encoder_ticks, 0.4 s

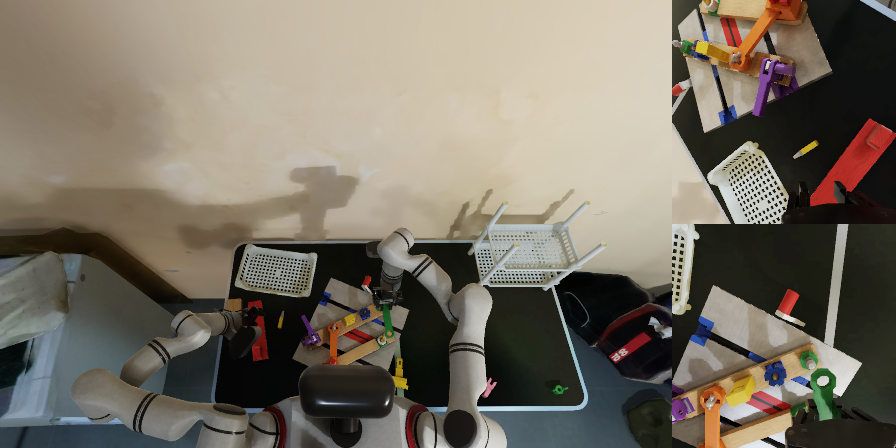R joints 79 89 -121 -53 -97 -104 -141, 349 -134 190, -16 -1 -99, 10 -100 0, 21. L joints -17 -48 123 111 95 46 -79, 322 268 151, 32 -30 -90, -64 63 -44, 34. Camera -12 21 1329, 50 0 -87, 0 -100 0
2952,3055,667,1441,941,864,448,21,1854,1503,3447,3314,3128,2566,1146,34

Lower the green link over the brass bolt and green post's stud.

2948,3083,663,1476,932,886,495,0,1854,1503,3447,3314,3128,2566,1146,34
